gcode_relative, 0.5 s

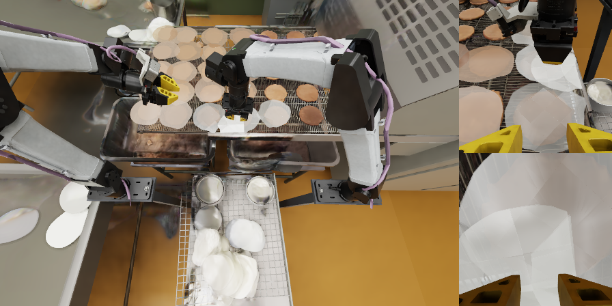R 261 -12 412, -1 -2 -100, -17 -99 2, 24. L 289 192 508, 0 -94 -34, -100 0 1, 28. Camera -78 11 926, 36 1 -93, 1 -100 0

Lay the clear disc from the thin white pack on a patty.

T1 G91 G1 X-0.1 Y1.7 Z-9.1 A0.0 B0.0 C0.0 S23.7
T2 G91 G1 X0.0 Y0.1 Z-0.3 A0.0 B0.0 C0.0 S28.5
